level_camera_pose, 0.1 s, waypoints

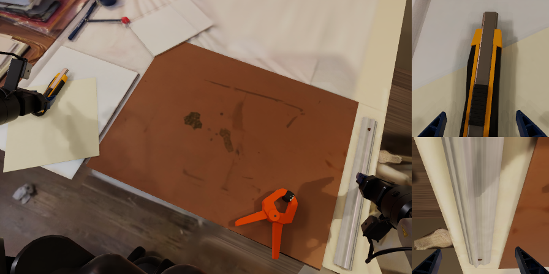R 451 670 174, 21 83 52, -92 -2 39, 63. L -482 698 439, 7 72 69, 97 10 -21, 57. Camera 744, 2 92 40, 100 -2 0
R613667294521583552408498539063 L380674360507572569597510479057

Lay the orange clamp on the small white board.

R613667293521583552408499539064 L380673358507572569597511479057
